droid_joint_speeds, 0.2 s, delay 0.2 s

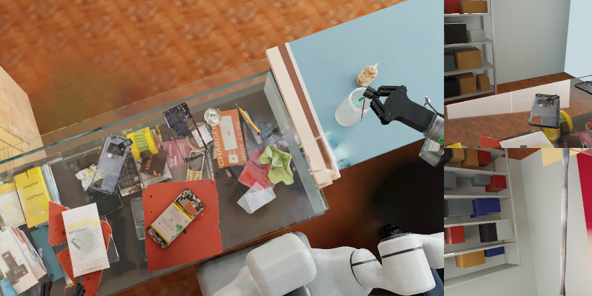R joints -11 74 -34 -103 -50 -74 -32, 336 -294 327, 77 63 -5, -63 77 8, 4. L joints 29 -80 32 61 61 106 -98, 201 478 117, 85 -40 -34, -42 -91 0, 62. Camera 157 100 1252, 19 -7 -98, -35 -94 0

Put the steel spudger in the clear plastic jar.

[0.19, 0.22, 0.00, 0.43, 0.02, -0.20, -0.54, 1.00, 0.00, 0.00, 0.00, 0.00, 0.00, 0.00, 0.00, 0.00]
